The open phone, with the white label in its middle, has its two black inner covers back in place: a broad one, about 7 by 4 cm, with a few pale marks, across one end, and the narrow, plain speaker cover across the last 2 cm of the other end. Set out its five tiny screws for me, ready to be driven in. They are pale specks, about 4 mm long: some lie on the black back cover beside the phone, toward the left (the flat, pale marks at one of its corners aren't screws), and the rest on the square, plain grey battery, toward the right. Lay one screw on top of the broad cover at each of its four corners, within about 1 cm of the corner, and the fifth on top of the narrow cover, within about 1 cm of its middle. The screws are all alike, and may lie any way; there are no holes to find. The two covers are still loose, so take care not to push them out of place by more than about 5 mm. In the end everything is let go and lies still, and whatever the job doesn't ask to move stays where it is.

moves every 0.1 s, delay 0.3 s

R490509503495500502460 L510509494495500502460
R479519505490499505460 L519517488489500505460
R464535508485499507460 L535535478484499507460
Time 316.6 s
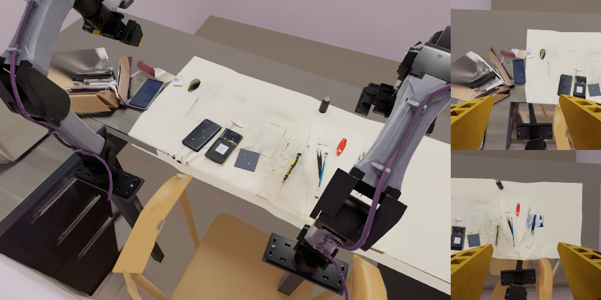C555 R589629361519589542590501457093 L428627433519587545591501459094

R455549506480501509460 L543549469480497509460
R452556504478504509467 L545558463479494510468
R454556504479506507486 L543559464480492510488
R457556503480507506500 L541560467482490510500
R459556505481507505500 L542559471484490510500
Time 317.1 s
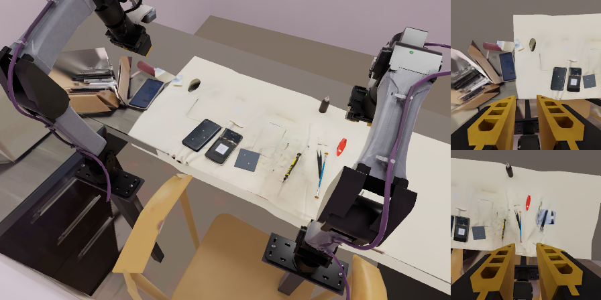C555 R576638367510594533593502464021 L442637427517594531588500452021

R461555508483506505500 L545559474485491509500
R461556510483506504500 L547560475486491508500
R466548509489506503500 L539551479490492505500
R471540507494506501500 L531541482495493502500
R480527504498505501500 L521525488498494499500
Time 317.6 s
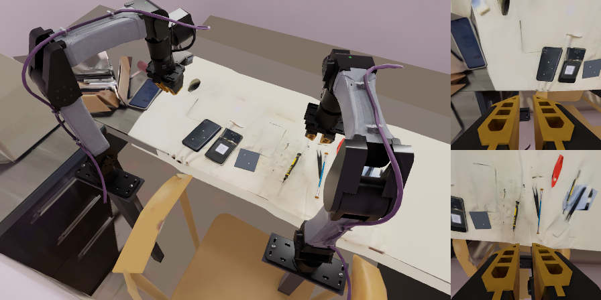C555 R557661370500600506594502465013 L461661412502600506588501453015

R486518503499505500500 L514517491499495499500
R492512501499504500500 L508511494498495499500
R496508498497503500500 L503509494498496501500
R498506495497502500500 L500507494497497501500
R498505494496502500500 L499506493497498502500
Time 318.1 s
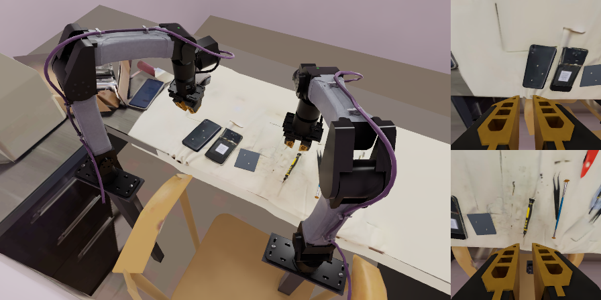C555 R547673374499600502593502462013 L471674408500600502590501456015

R498505494496502500500 L498506493497499502500
R499505493496501500500 L497506493497499502500
R499505493496501500500 L498505494497499502500
R499504493496500500500 L499503496
R499502495 L499501498
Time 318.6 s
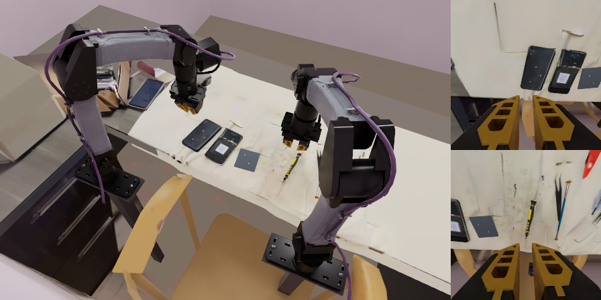C555 R547674375499600503592502460013 L472675408500600502591501458015

R499500496 L499500498
R500500496 L498499499
R500499496 L498499499
R500499497 L498499499
R500499498 L498499499
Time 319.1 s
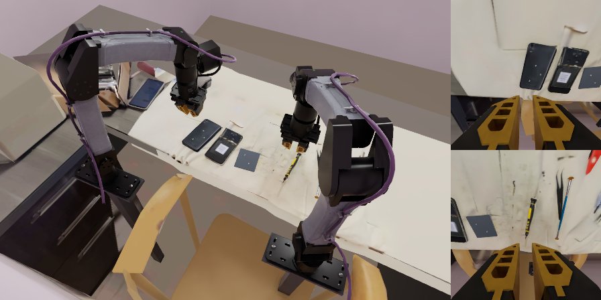C555 R546675374499600501592501460013 L472676407499600500591501459015

L498499499
L498499499
L498499499
hold
L498508493
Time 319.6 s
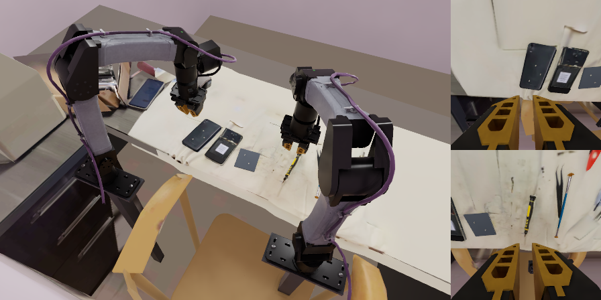C555 R546675373499600499592500460013 L472676407499600500591501459015

L498517487
L499528483
L506530486502500497500
L511530494504499494500
L514529500505499492500
L515525506505498492500
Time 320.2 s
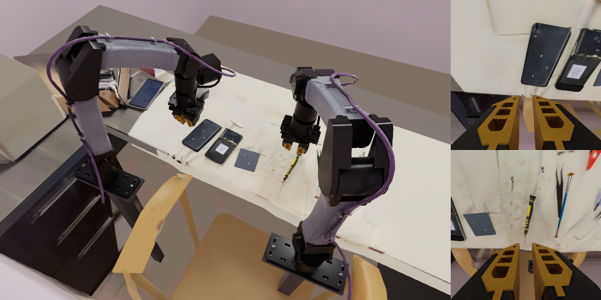C555 R546675373499600499592500460013 L469684401492600496590505458015

L515522508505499492500
L515517509504499493500
L513515507503499495500
L511510506503499496500
L510507506502499496500
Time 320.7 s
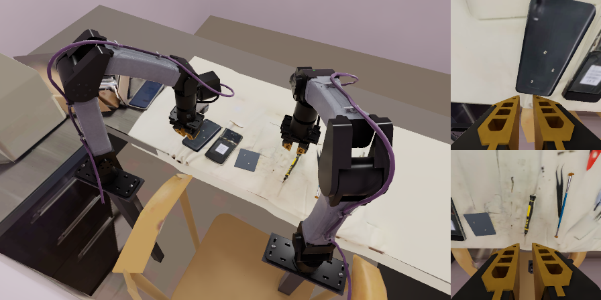C555 R546675373499600499592500460013 L469694398495600498591504458015

L508504505502500496500
L507504505502500497500
L507504504502500497500
L507503504502500497500
L505503504
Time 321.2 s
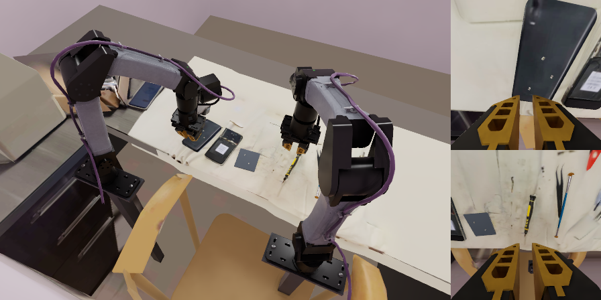C555 R546675373499600499592500460013 L470696399496600499591503458015

L503502502
L502501501
hold
hold
hold
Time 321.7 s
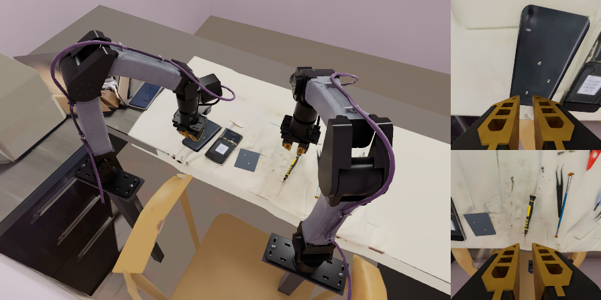C555 R546675373499600499592500460013 L472697399499600500591501458015

hold
L500502500
L500505500
L500507500
L499507500
L500505500
L500502500
hold
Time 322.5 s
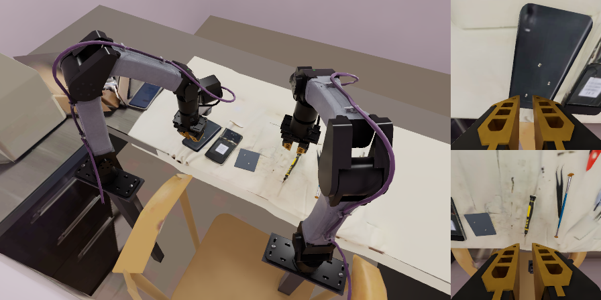C555 R546675373499600499592500460013 L472699400499600500591501458015

hold
hold
L499500500499499501486
L500500500499500501486
hold
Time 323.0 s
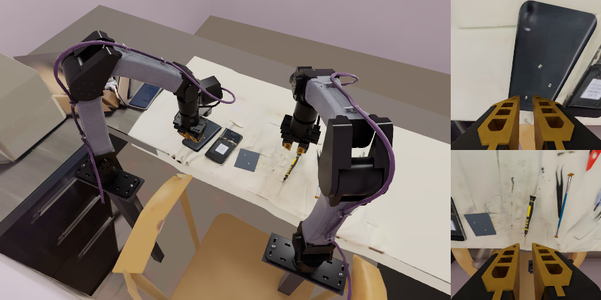C555 R546675373499600499592500460013 L472699400499600500591501458015

hold
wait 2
L499492500
L499484500
L501473498
L504463496
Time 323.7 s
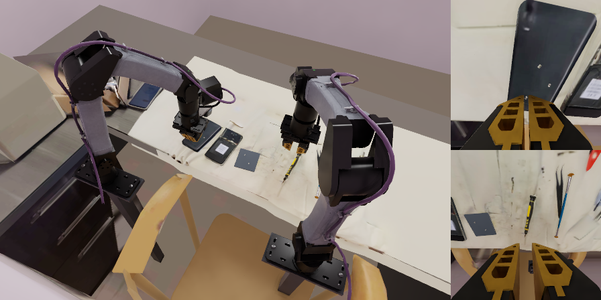C555 R546675373499600499592500460013 L472699399499600500591501458002

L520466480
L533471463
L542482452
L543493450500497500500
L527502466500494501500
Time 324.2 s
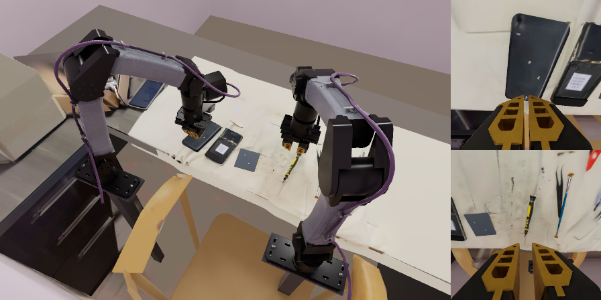C555 R546675373499600499592500460013 L476693397498600499590501457002

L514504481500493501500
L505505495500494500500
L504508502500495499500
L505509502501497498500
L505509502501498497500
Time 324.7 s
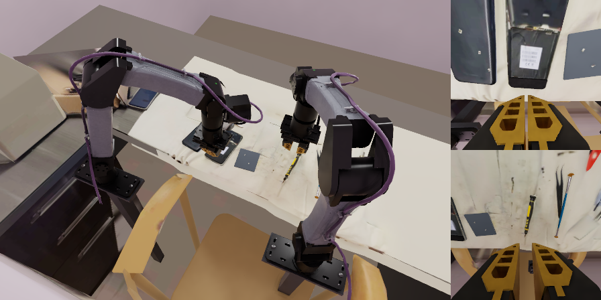C555 R546675373499600499592500460013 L489693380497600499589502455000

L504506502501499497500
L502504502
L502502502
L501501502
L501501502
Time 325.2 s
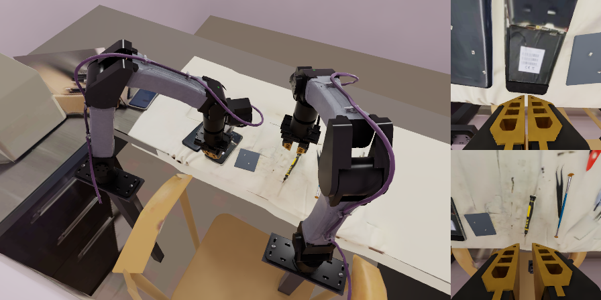C555 R546675373499600499592500460013 L490696381497600499591503458000

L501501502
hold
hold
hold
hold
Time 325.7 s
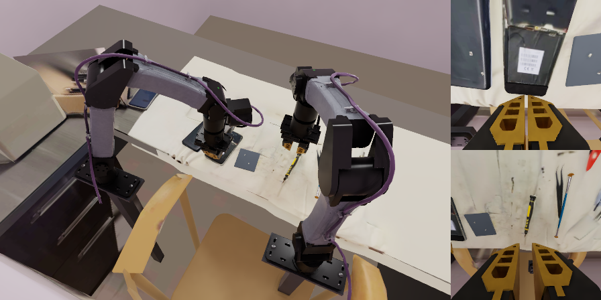C555 R546675373499600499592500460013 L490696381497600499591502458000

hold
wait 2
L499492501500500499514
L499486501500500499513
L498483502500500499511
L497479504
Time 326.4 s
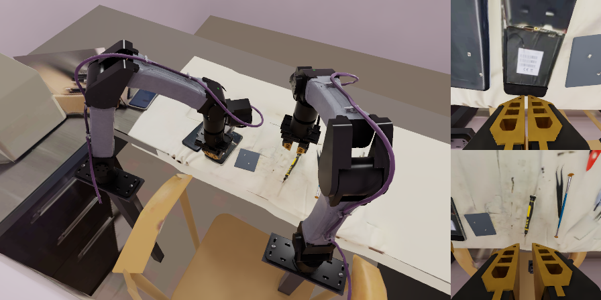C555 R546675373499600499592500460013 L490696381498600500591502458002

L487477515
L479476526
L472481534
L465490534500503501500
L470499521499505503500
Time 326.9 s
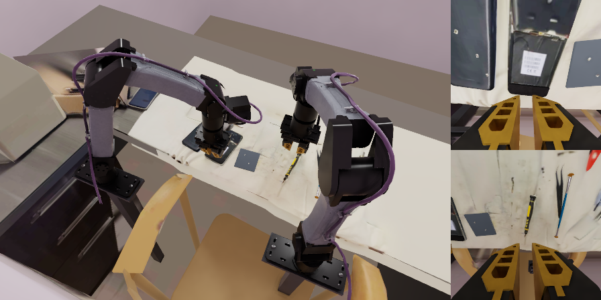C555 R546675373499600499592500460013 L489694383499600500592501460014

L481503510499507502500
L492506502500507501500
L497509499500506499500
L501509500501505498500
L504508501501505498500
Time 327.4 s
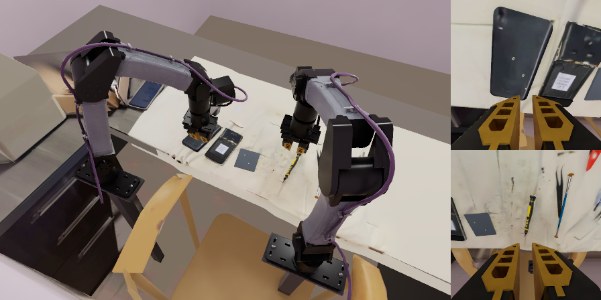C555 R546675373499600499592500460013 L479694395498600499593502463014

L505504501501504498500
L505502501501504498500
L503502500500504499500
L502502499500504500500
L501501499500504500500
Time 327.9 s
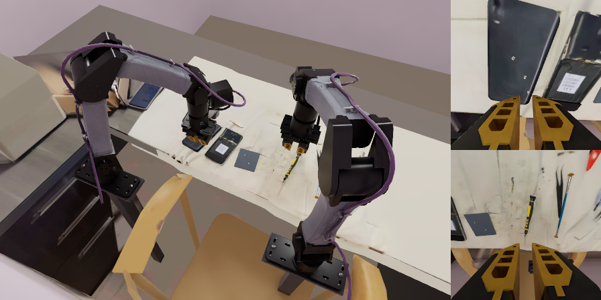C555 R546675373499600499592500460013 L479697395499600500592501462014

L501501499500504500500
L501501500500503500500
hold
hold
hold
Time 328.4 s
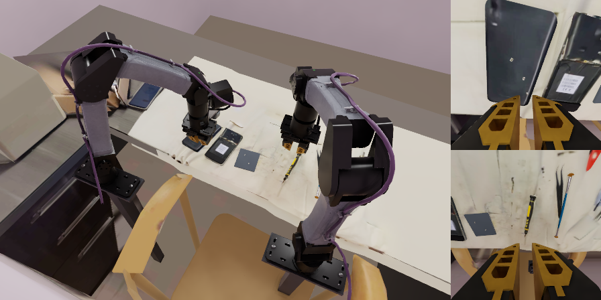C555 R546675373499600499592500460013 L479697395499600500592500460014

L500504499
L501506499
L500508499
L500508500
L500506499
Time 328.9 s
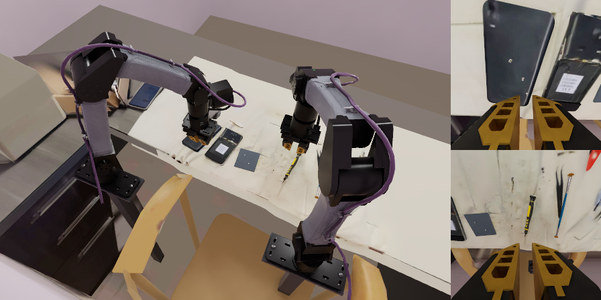C555 R546675373499600499592500460013 L479697395500600500591500459014

L500504500
L500502500
hold
hold
hold
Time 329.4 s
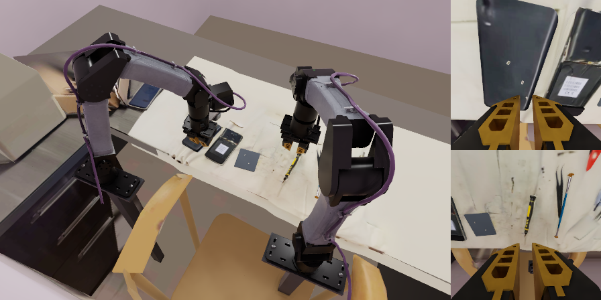C555 R546675373499600499592500460013 L480699395500600500591500459014

hold
hold
hold
hold
L500501499500500501487
L499501499500500501487
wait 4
